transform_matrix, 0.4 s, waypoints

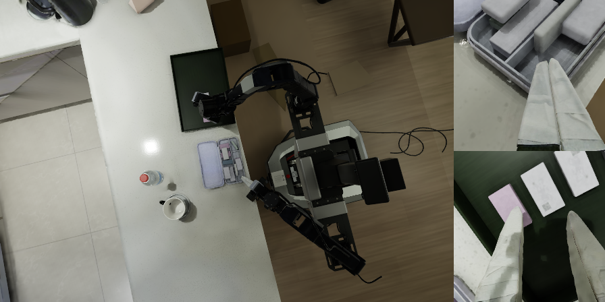R 393 -380 55, 33 -21 -92, -55 -83 0, 30. L 315 -58 21, 57 -72 -40, -79 -62 0, 0. Camera 389 -92 1234, -2 -9 -100, -97 23 0
right matrix: 0.765 -0.552 0.331 0.393 -0.508 -0.834 -0.215 -0.380 0.395 -0.004 -0.919 0.055; gripper: 0.030
left matrix: 0.245 -0.788 0.565 0.315 -0.318 -0.616 -0.721 -0.058 0.916 -0.003 -0.401 0.021; gripper: 0.000

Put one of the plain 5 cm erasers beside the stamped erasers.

right matrix: 0.476 -0.852 0.216 0.384 -0.771 -0.523 -0.364 -0.291 0.423 0.007 -0.906 0.058
left matrix: 0.262 -0.790 0.554 0.312 -0.339 -0.613 -0.714 -0.054 0.903 0.000 -0.429 0.013
